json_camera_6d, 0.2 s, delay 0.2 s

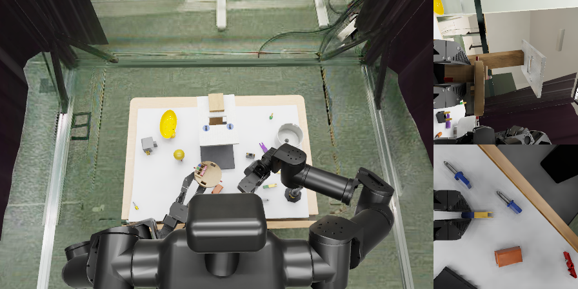R 123 179 1335, -19 51 84, -72 -65 24, 11. L -64 116 1212, 45 -88 15, 89 45 -3, 28. Camera 1334, 1 -34 -94
{"right": {"position": [0.123, 0.179, 1.335], "rotation": [-0.666, 0.562, -0.490, -0.722, -0.651, 0.235], "gripper": 0.011}, "left": {"position": [-0.064, 0.116, 1.212], "rotation": [0.045, -0.143, -0.989, 0.891, 0.454, -0.026], "gripper": 0.028}}

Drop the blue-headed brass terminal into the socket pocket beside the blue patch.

{"right": {"position": [0.129, 0.157, 1.292], "rotation": [-0.597, 0.661, -0.454, -0.770, -0.631, 0.094], "gripper": 0.000}, "left": {"position": [-0.064, 0.117, 1.212], "rotation": [0.046, -0.144, -0.988, 0.890, 0.454, -0.025], "gripper": 0.014}}
